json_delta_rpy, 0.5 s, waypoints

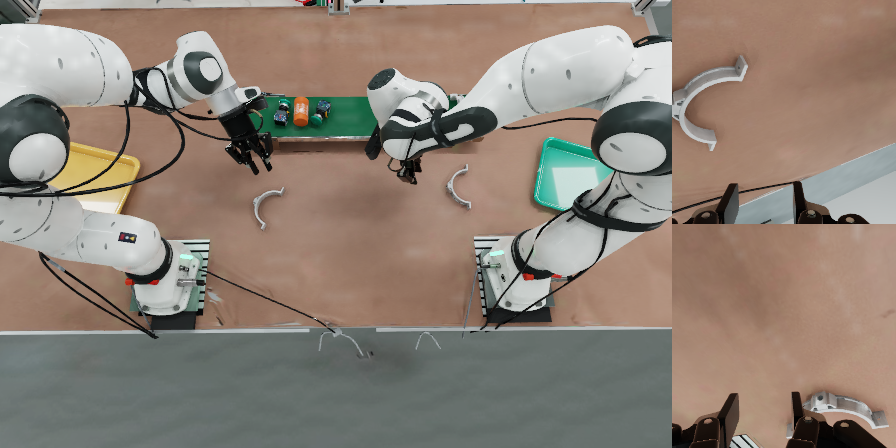R 238 -223 113, -28 -38 -88, 90 -42 -11, 42. L 237 222 178, -62 -35 -71, 5 -91 40, 42. Camera -178 14 1068, 27 0 -96, -1 -100 -1

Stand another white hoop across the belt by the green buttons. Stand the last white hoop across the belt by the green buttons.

{"right": {"position": {"x": 0.7, "y": -57.3, "z": -21.5}, "rotation": {"roll": -9.4, "pitch": 1.5, "yaw": -8.8}}, "left": {"position": {"x": -14.8, "y": 34.3, "z": -44.9}, "rotation": {"roll": 10.7, "pitch": 2.7, "yaw": 4.9}}}
